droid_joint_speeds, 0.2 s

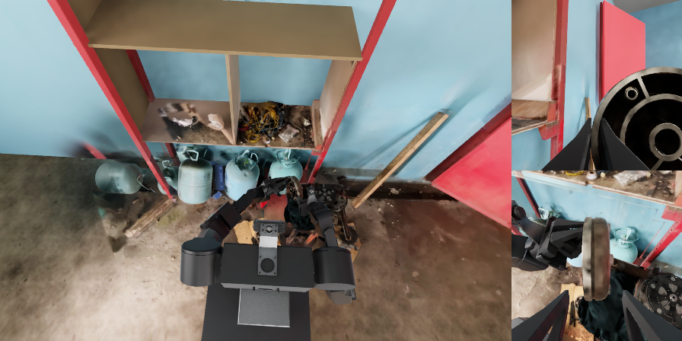R joints 3 19 6 -130 -23 3 68, 361 -167 265, 75 32 -57, 39 -92 0, 51. L joints 31 -2 -47 52 16 -31 48, 476 -109 220, 35 -80 49, -92 -40 1, 8. Camera -143 40 1389, 49 1 -87, 6 -100 2

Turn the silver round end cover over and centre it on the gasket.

[-0.03, -0.03, 0.05, 0.08, 0.05, 0.01, -0.05, 0.50, 0.00, 0.00, 0.00, 0.00, 0.00, 0.00, 0.00, 1.00]
